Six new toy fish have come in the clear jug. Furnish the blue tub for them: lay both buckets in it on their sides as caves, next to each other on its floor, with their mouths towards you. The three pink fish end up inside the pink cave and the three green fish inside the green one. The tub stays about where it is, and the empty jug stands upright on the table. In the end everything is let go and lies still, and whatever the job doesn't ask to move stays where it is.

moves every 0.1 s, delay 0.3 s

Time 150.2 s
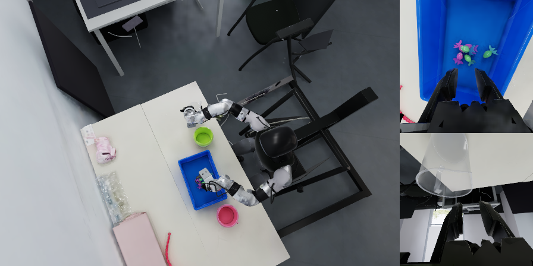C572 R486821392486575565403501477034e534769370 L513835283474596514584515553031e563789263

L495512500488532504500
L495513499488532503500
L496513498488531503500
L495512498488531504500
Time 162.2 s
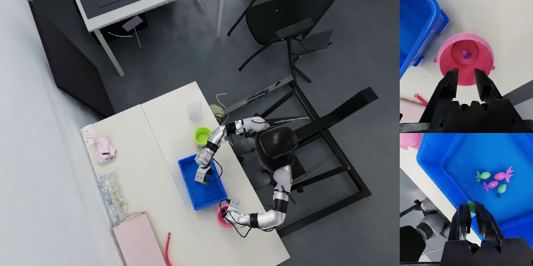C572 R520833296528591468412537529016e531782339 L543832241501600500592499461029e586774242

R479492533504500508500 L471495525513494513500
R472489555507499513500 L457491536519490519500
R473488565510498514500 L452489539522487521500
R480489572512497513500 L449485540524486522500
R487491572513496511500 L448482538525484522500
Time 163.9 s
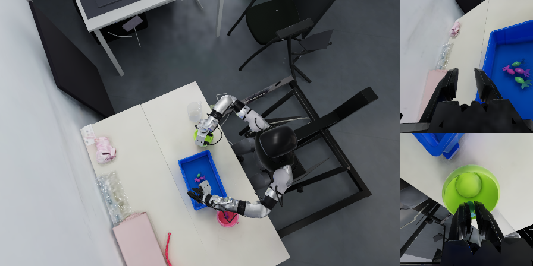C572 R511831353502600499404503528016e538771377 L491812273418544536557557559029e574787251

R499501503 L491510490519470495500
R499501502 L495515491518470492500
R500501502 L504526497516472487500
L510533503515473483500
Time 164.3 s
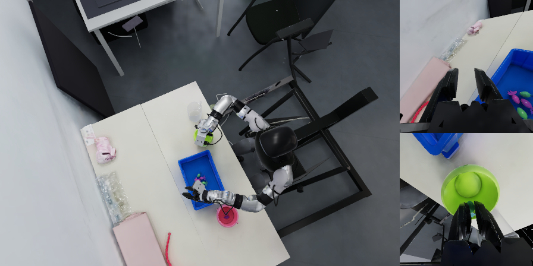C572 R511832353502600500404502527016e538771377 L484812272408536516531539587029e570793258

L521539509512476478500
L529542516510478474500
L539542525507484471500
L545540533505489468500
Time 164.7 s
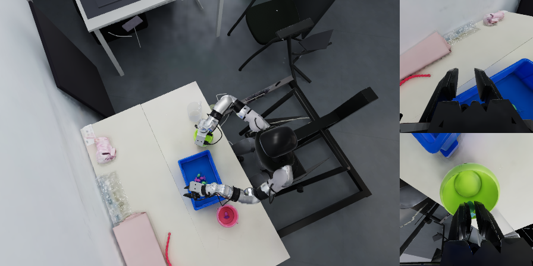C572 R511832353502600500404502527016e538771377 L485821272413549494503517598029e567797266

L548532535502496469500
L548524536500501471500
L539515529498504478500
L531509524498506483500
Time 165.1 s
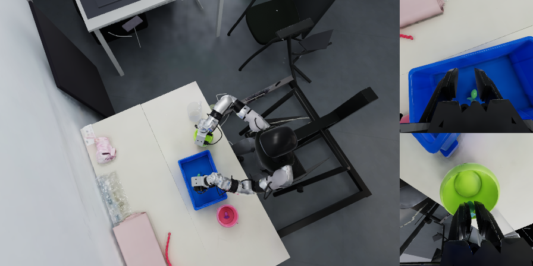C572 R511832353502600500404502527016e538771377 L498835282438577486488508599029e565800276

L517504512498504491500
L508501506498503497500
hold
L500499502498502501500
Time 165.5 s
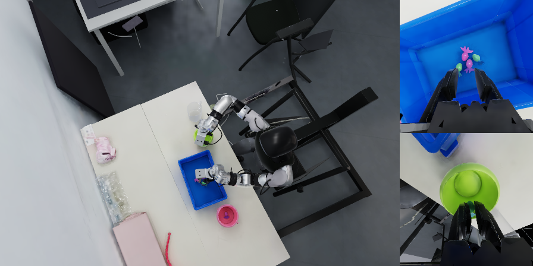C572 R511832353502600500404502527016e538771377 L511840293460591488493510599029e564802284

L498497502498502501500
L498497503
L499498502
hold
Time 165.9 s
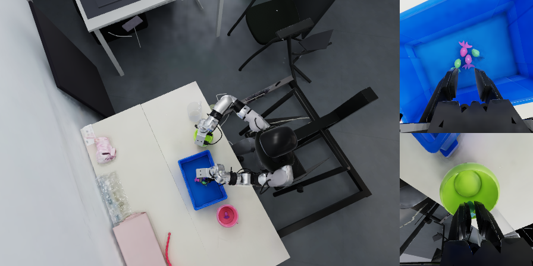C572 R511832353502600500404502527016e538771377 L513841293462592488493510599029e565802285

hold
hold
hold
L498502500
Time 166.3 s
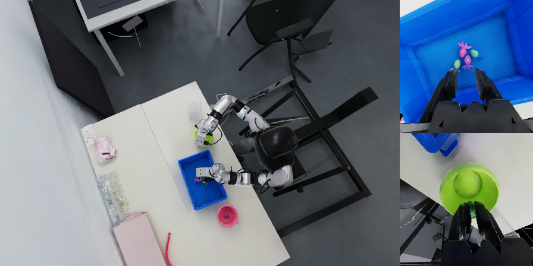C572 R511832353502600500404502527016e538771377 L512841293461591487494511599029e564801285

L497505501
L496508501
L496509498
L495508497
L495508497499500501500
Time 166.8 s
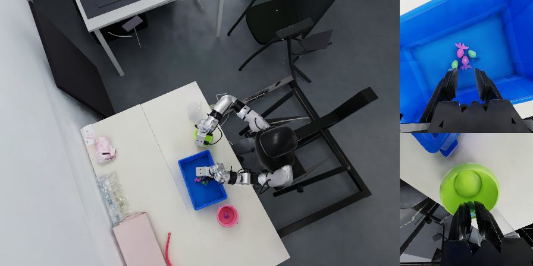C572 R511832353502600500404502527016e538771377 L512841295461591489496510599029e564801285

L495507497
L496508497
L497508497
L496508496
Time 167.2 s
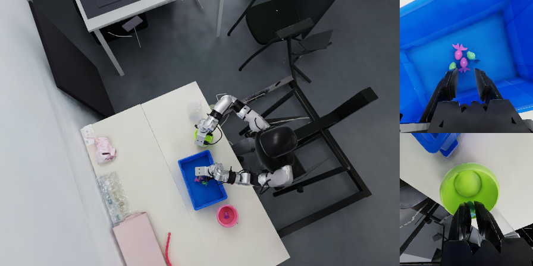C572 R511832353502600500404502527016e538771377 L511844295461591489496510599029e564800285

L496508495
L496509495
L496507496
L496507495
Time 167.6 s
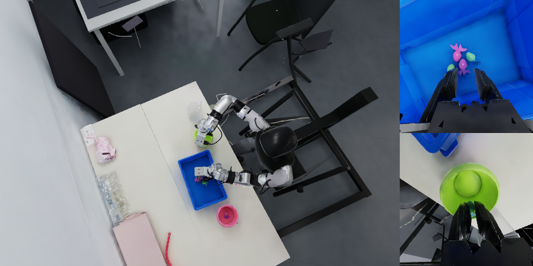C572 R511832353502600500404502527016e538771377 L510847295461591489497510599029e563800285

L496507495
L497508495
L498510495
L496508495
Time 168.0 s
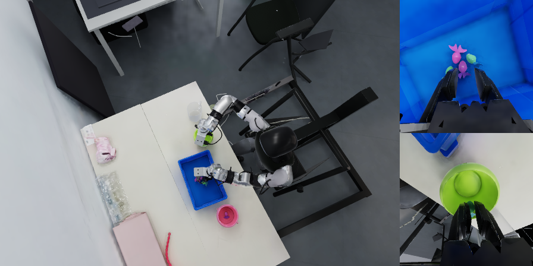C572 R511832353502600500404502527016e538771377 L509849295461591489496510599029e563799285

L498506496
L499503496
L499501497
L499501497
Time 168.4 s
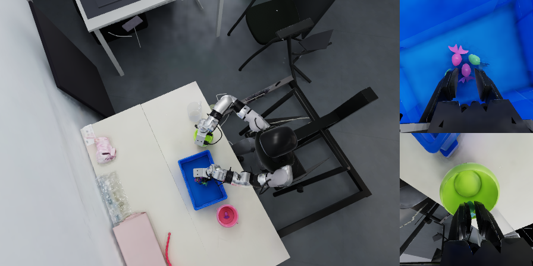C572 R511832353502600500404502527016e538771377 L508852294461591489496511599029e562798285

L499501497
L499501497
L499500498
hold
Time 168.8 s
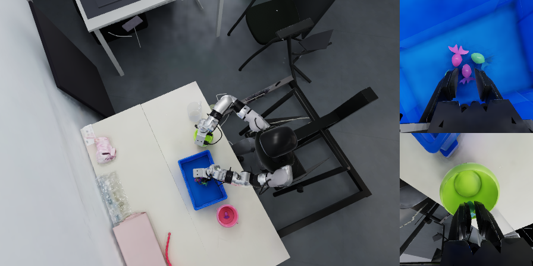C572 R511832353502600500404502527016e538771377 L508852294461591488496511599029e562798285

hold
R499514500
R499528500
R498536499
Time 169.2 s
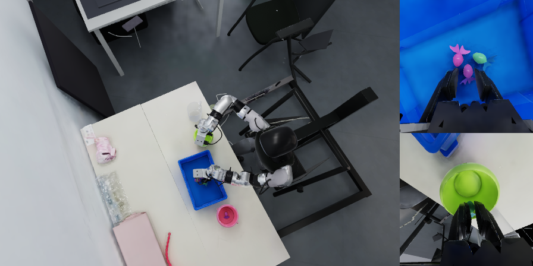C572 R511832353502600500404502527016e538772377 L508853293461591488496511599029e562798285

R496534498
R496529499
R496525499
R497514500500500502515 L500500500500500500494
